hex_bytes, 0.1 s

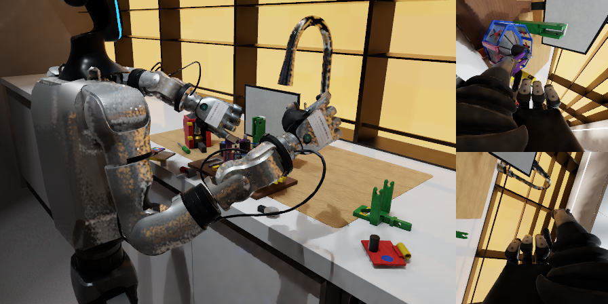R 142 142 672, 1 -26 97, -94 34 10, 33, tips -7 -72 142, -6 -120 144, 3 -82 91, 19 -84 92, 32 -91 85. L 11 260 840, 41 78 47, 75 0 -66, 13, tips -1 89 135, -1 117 138, 6 89 85, 19 95 84, 32 100 78. Camera 378, 0 33 94, 100 0 0

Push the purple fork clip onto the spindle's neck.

8008008008008008008AA800800800800800800800800800800800800800800800806802802800800800FFF800800800800800800800800800800800800800800800
